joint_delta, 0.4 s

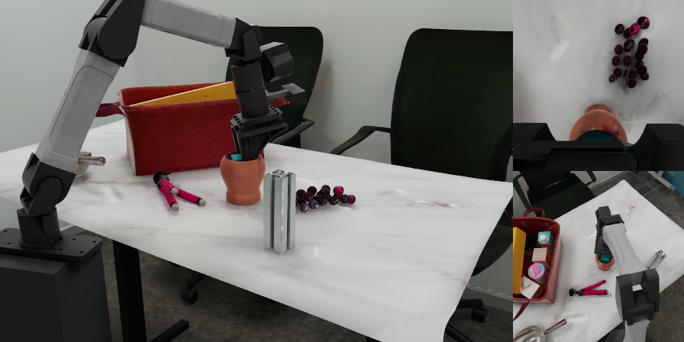R joints -43 120 103 -62 3 19, 303 -274 86, 10 -17 -98, -88 -47 -1, 46. Camera -736 -593 432, 91 26 -32, 27 -96 -1

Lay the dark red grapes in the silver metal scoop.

R485518635444513476528
